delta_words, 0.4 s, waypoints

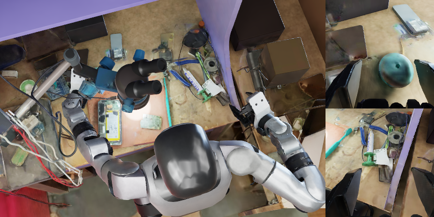R 229 1149 342, -50 54 68, 81 1 58, 59. L -237 1267 474, 26 46 85, 96 -6 -26, 62. Camera 1288, 0 96 27, 100 0 0

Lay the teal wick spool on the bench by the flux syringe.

R left 1 ccw 1 open 1 L right 9 down 14 away 1 tipnear 2 cw 1 tipleft 2 open 6
